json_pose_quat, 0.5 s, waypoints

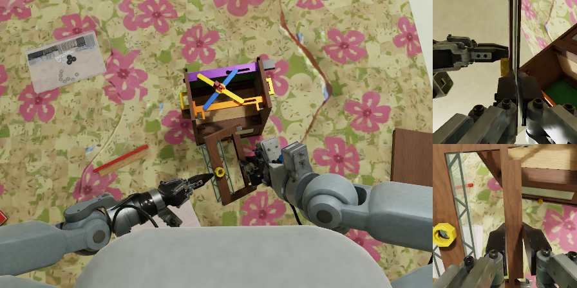R 307 -63 250, 43 45 -78, 44 -86 -26, 17. L 267 18 267, 43 -86 -26, 42 45 -79, 3. Camera 97 6 1200, 26 0 -97, -2 -100 0
{"right": {"position": [0.307, -0.063, 0.250], "rotation": [0.192, -0.926, -0.180, -0.270], "gripper": 0.017}, "left": {"position": [0.267, 0.018, 0.267], "rotation": [0.311, 0.058, 0.791, -0.523], "gripper": 0.003}}

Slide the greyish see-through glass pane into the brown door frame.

{"right": {"gripper": 0.000}, "left": {"position": [0.268, 0.018, 0.267], "rotation": [0.314, 0.060, 0.790, -0.523], "gripper": 0.018}}
